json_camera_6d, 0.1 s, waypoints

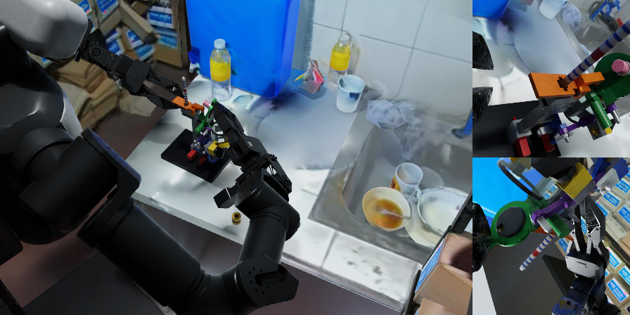R -42 -121 1210, -48 -78 40, -54 -10 -84, 0. L -152 -149 1358, 81 45 38, -47 88 -4, 17. Camera 1068, 0 -65 -76
{"right": {"position": [-0.042, -0.121, 1.210], "rotation": [-0.691, 0.619, 0.374, -0.541, -0.099, -0.835], "gripper": 0.000}, "left": {"position": [-0.152, -0.149, 1.358], "rotation": [0.351, 0.147, -0.925, -0.471, 0.881, -0.039], "gripper": 0.017}}

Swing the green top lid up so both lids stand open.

{"right": {"position": [-0.049, -0.133, 1.207], "rotation": [-0.689, 0.620, 0.376, -0.540, -0.093, -0.836], "gripper": 0.000}, "left": {"position": [-0.152, -0.149, 1.357], "rotation": [0.352, 0.147, -0.924, -0.472, 0.881, -0.039], "gripper": 0.017}}
